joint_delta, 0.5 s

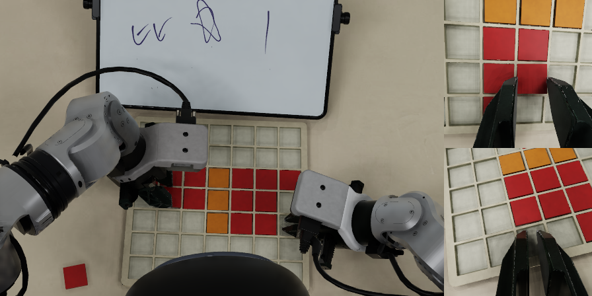R joints -25 -66 37 -13 33 24 39, 253 -102 14, 22 68 -70, 95 -30 1, 8. L joints -75 34 -70 24 -21 36 -67, 297 46 22, -14 -38 -92, -99 4 14, 24. Camera -4 7 864, 39 -3 -92, -4 -100 2

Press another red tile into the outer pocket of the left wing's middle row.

R494502506501501513505499 L498499499503499499499515
